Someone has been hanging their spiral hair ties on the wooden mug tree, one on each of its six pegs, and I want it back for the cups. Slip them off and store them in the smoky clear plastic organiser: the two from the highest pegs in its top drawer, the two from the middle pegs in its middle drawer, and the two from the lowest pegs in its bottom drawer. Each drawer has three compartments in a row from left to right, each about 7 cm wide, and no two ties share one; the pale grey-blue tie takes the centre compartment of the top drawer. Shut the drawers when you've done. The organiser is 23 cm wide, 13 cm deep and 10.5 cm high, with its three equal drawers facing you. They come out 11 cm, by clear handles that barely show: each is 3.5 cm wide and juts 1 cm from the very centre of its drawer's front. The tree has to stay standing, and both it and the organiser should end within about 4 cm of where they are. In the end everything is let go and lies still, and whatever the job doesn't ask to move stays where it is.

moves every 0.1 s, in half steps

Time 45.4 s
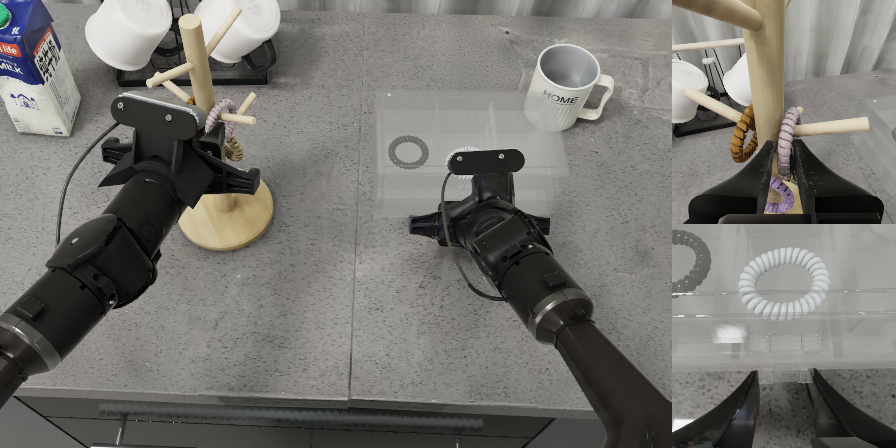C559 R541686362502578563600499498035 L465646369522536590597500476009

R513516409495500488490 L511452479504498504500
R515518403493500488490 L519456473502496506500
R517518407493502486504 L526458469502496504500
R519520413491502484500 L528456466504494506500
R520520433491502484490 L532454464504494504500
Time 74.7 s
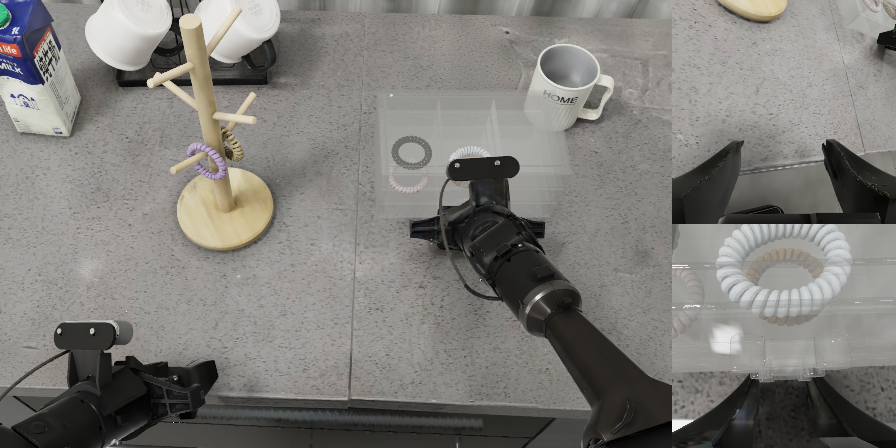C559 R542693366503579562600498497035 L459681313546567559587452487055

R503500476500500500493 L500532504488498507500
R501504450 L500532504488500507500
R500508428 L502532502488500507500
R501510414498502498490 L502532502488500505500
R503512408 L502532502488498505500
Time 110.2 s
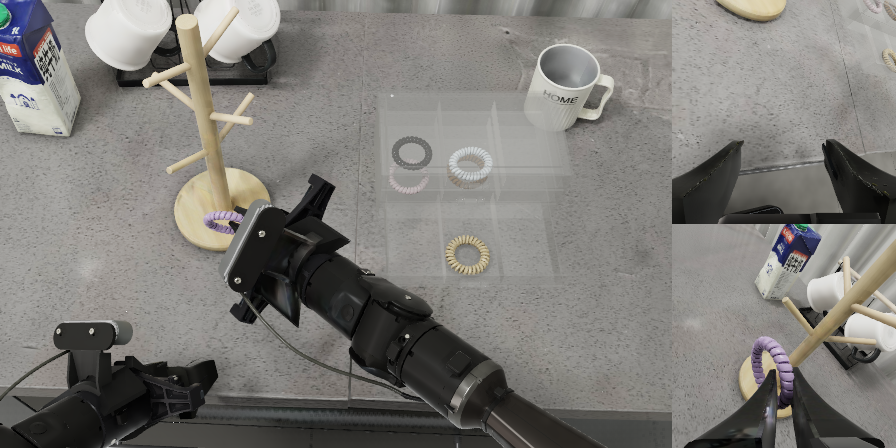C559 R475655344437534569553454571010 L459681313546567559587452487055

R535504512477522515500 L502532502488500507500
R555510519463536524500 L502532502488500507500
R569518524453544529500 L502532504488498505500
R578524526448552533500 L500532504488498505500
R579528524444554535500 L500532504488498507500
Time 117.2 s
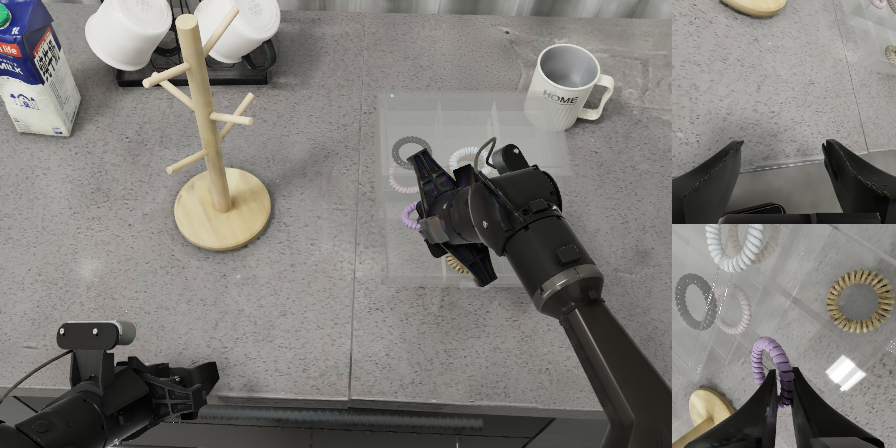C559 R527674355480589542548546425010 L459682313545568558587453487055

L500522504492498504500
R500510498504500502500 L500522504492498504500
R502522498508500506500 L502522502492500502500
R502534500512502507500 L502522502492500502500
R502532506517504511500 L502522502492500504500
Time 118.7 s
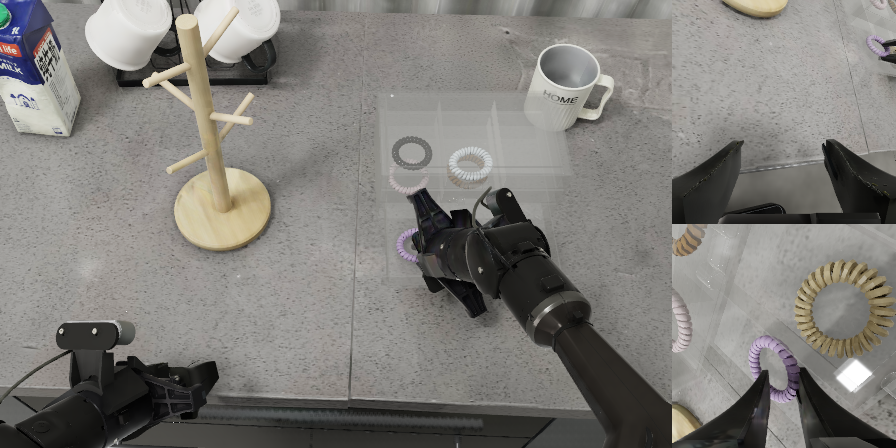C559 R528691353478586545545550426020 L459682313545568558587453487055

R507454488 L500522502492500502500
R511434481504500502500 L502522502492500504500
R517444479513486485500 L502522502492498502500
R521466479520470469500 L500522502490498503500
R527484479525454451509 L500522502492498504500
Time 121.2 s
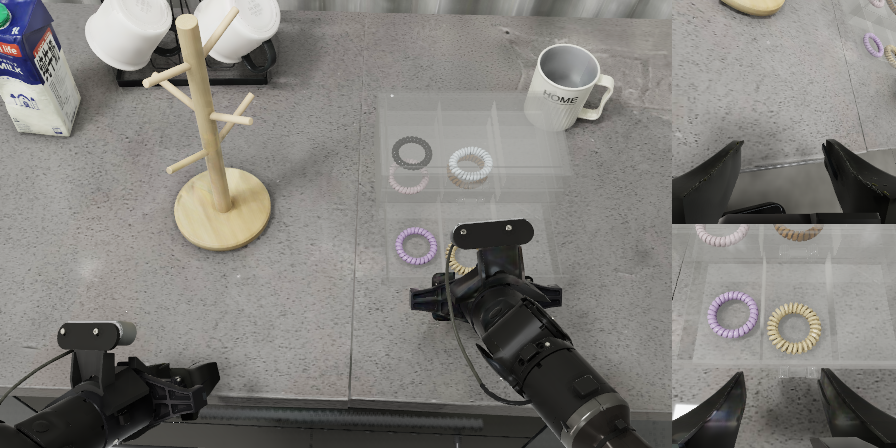C559 R539683339500579562600499501055 L459682312546568558587453486055

R497492510506496498500 L500524504492498504500
R496492508506498498500 L500524502492498504500
R496496506 L500522504492498504500
R498496504 L500522504492498502500
R498498504 L500522502492498502500
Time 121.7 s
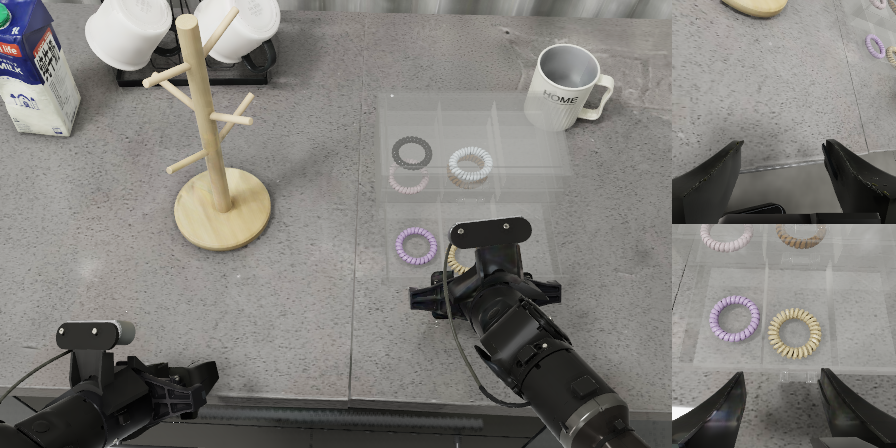C559 R539682340501577563600497502055 L459682313545568558587453487055

R498498504 L500522502492500504500
R498498504 L502522502492500504500
R498498504 L502522502492500504500
L502522502490498503500
L500522502492498502500
L500522502492498504500
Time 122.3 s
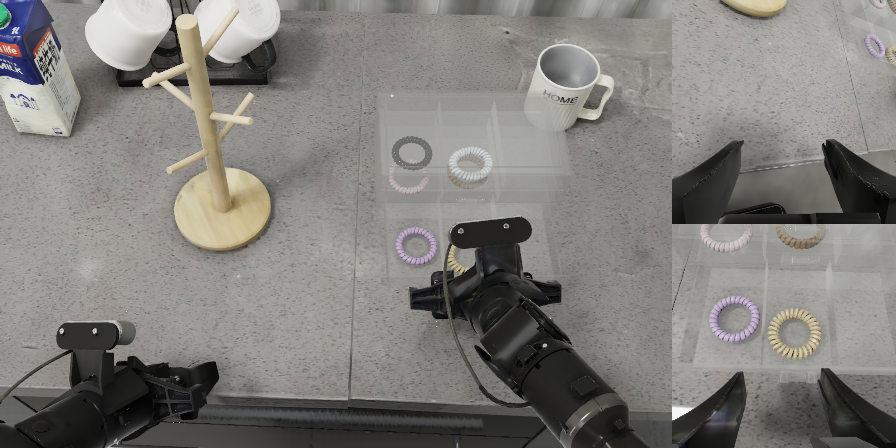C559 R539682340501577563600497502055 L459682313546568558587453487055

L500524502492498504500
L500522502492498504500
L502522502492500504500
L502522502492500502500
L502522502492500504500
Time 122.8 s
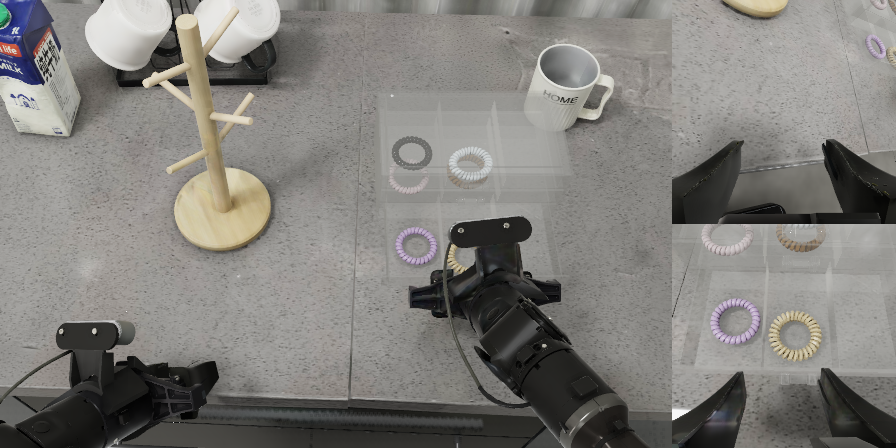C559 R539682340501577564600497502055 L459682313545568558587453487055

L502522502492500504500
L502522502492498502500
L500522502492498502500
R509516481496502500500 L500522504492498504500
R516532463494504502500 L500522504492500504500
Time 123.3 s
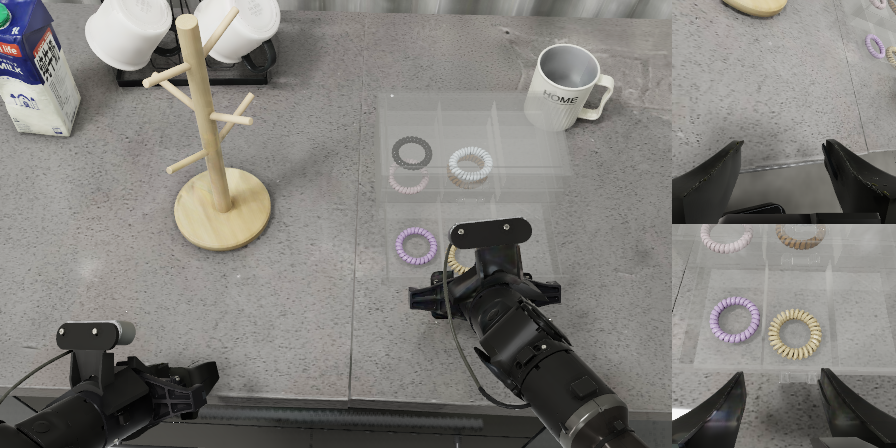C559 R539683339501577563600497502055 L459682313545568558587453487055

R525548451494506502500 L500522502492500504500
R529554450494508502500 L500522502492500504500
R521544485498508502500 L500522502492498502500
R515532515500506502500 L500522502492498502500
R510524536 L500522502490498503500
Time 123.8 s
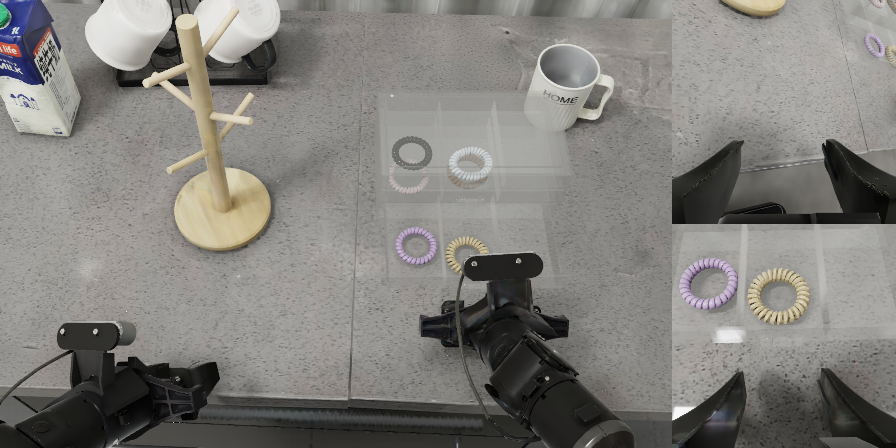C559 R543691335502578562600499498055 L459682312546568558587453487055

R510528540 L500522502492498504500
R508518546 L500522502492498504500
R507506552500504502500 L500522502492498504500
R508496566 L500522502492500504500
R506492578502502502500 L502522502492500502500
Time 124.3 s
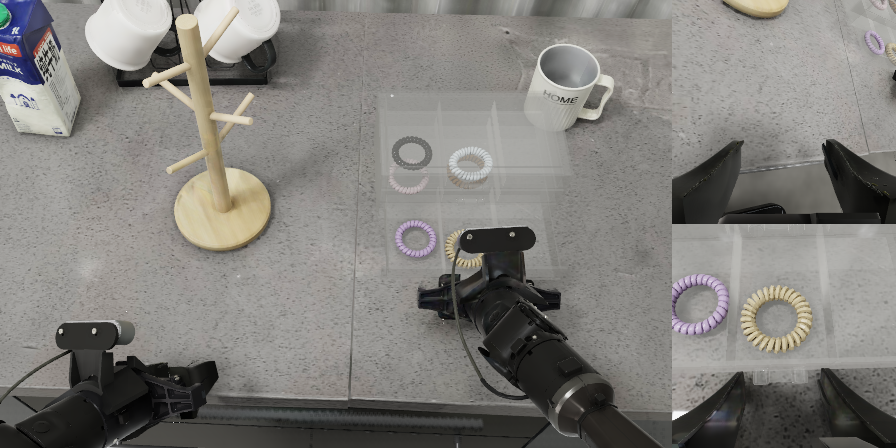C559 R543694345502578562600499498055 L459682313545568558587453487055

R507488590504502504500 L502522502492500502500
R507486596504502504500 L502522502492500502500
R507484588504502504500 L500522502492498504500
R508482580 L500522502492498504500
R507482558 L500522504492498504500
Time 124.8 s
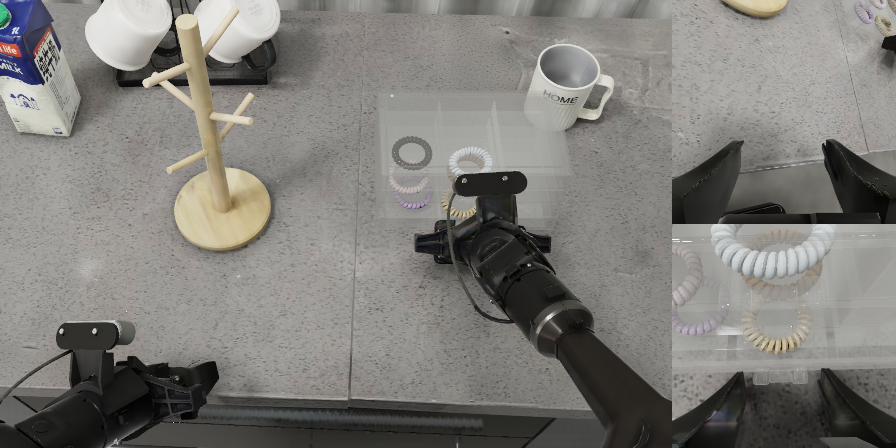C559 R543693363501578563600500498055 L459682313545568558587453487055

R506482544 L500522502492498504500
R507484526 L502522502492500502500
R509484516502504504500 L502522502492500502500
R509482510504504504500 L502522502492500504500
R508482506504504504500 L500522502492498504500
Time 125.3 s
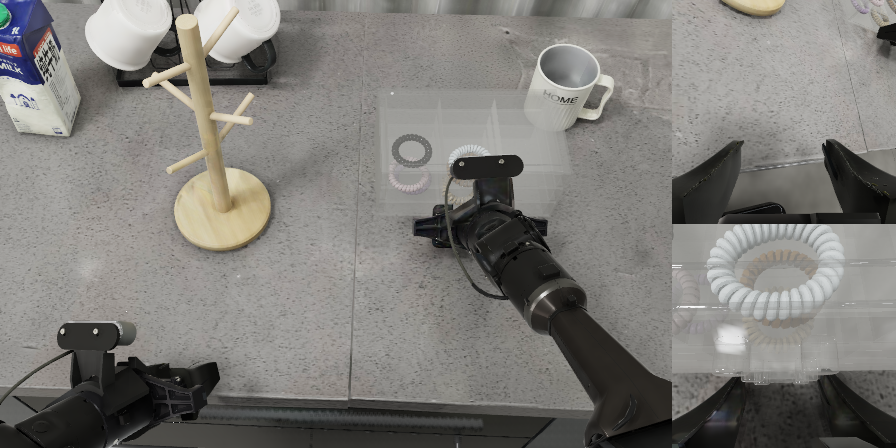C559 R543694367501578563600500498055 L459682312546568558587453487055

R508480492504504504500 L500522504492498504500
R507478478504502504500 L500522504492498504500
R505462452 L502522502492500502500
R504440432502500502500 L500522502492498502500
R504418428 L500522502492498504500
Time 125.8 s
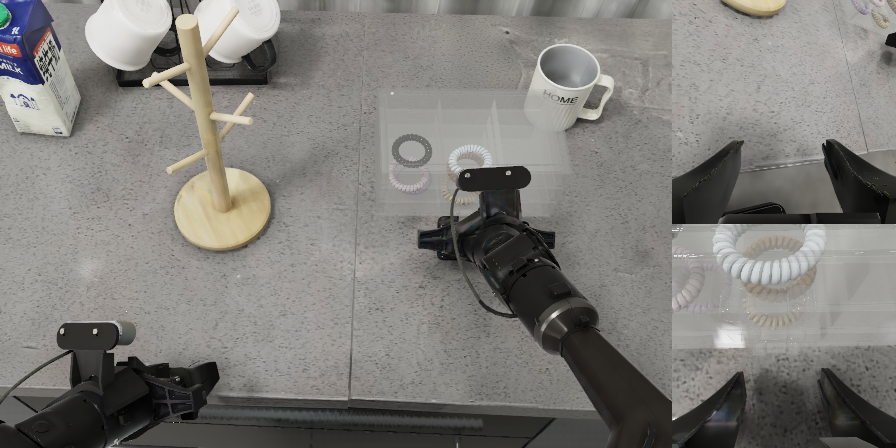C559 R544690361501578563600500498055 L459682312546568558587452487055

R508414425 L500522502492498504500
R508424429 L500522504492498504500
R509434435 L502522502492500504500
R507446444496498502500 L502522502492500502500
R505454450 L502522502492500502500
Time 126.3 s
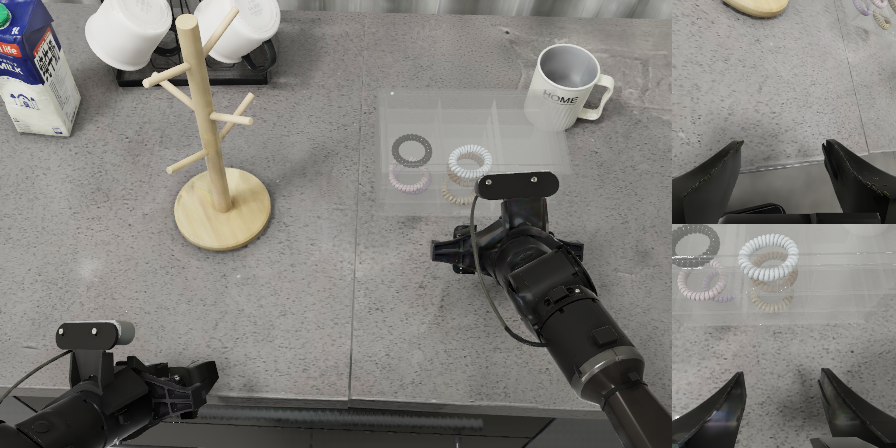C559 R545676350501577563600500498055 L459682313545568558587453487055

R502472466 L502522502492500502500
R501482480 L502522502492500504500
R497490490 L500522502492498504500
R498492492 L500522504492498504500
R498492492 L498522504492498504500
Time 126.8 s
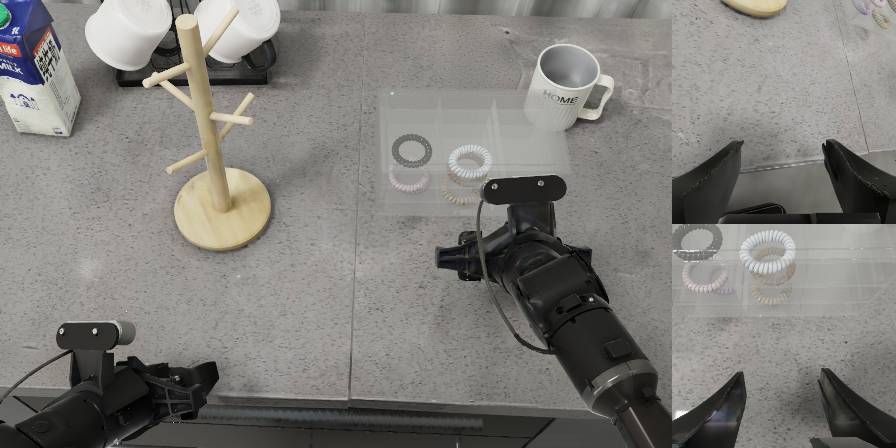C559 R546674347501578562600500499055 L459682313545568558587453487055

R498492492 L500522502492498504500
R498492494 L500522502492498504500
R498492494 L500522502492498502500
R498492492 L502522502492500502500
R498492494 L502522502492500504500
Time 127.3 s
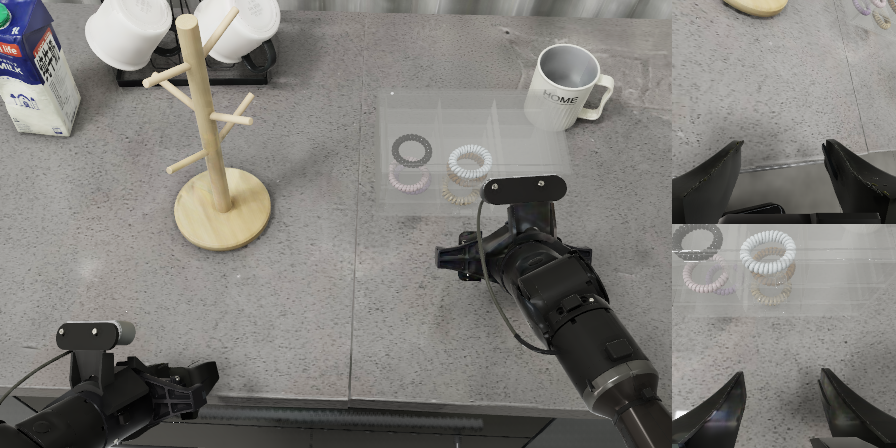C559 R546674347501578562600500499055 L459682312545568558587453487055

R498492494 L502522502492500504500
R498492494 L500522502492500504500
R498492494 L500522504492498504500
R498492494 L500522502492498504500
R498494494 L500522502492498502500
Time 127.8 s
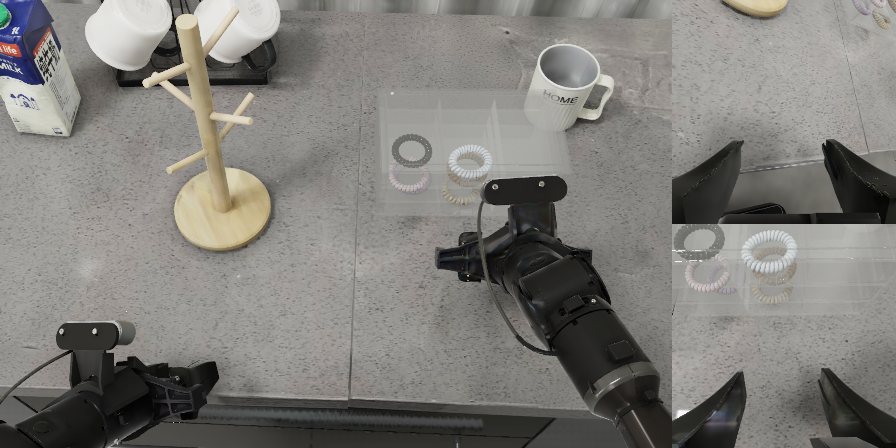C559 R546673346500578562600500499055 L459682313545568558587453487055

R498494496 L500522502492500502500
L502522502492500504500
L502522502492500504500
L500522504492498502500
L500522504492498502500
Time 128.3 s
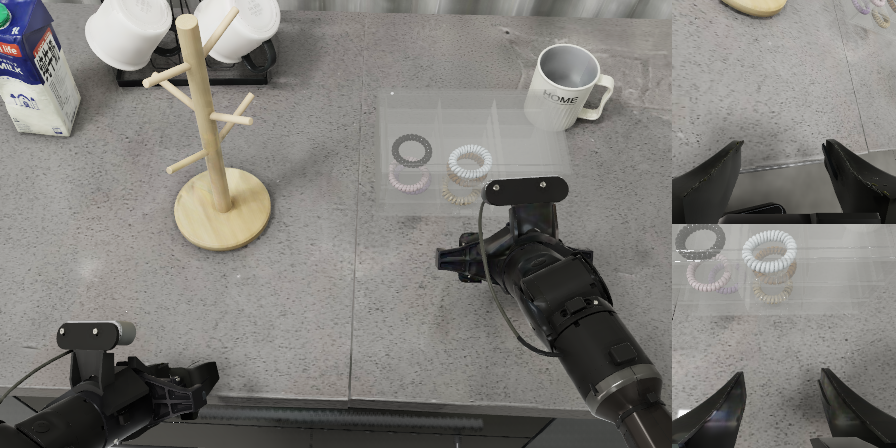C559 R546673346500578562600501499055 L459682312546568558587453487055

L500522502492498502500
L500522502492498504500
L500522502492498504500
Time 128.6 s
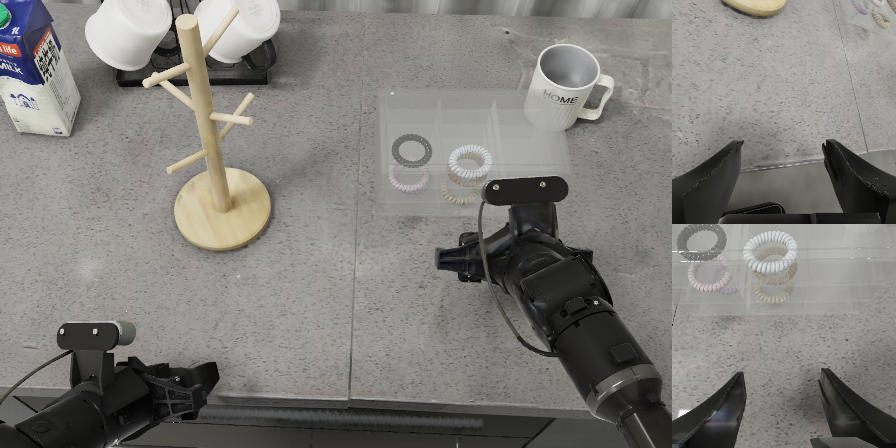C559 R545673346500578562600501499055 L459682312546568558587452487055

done
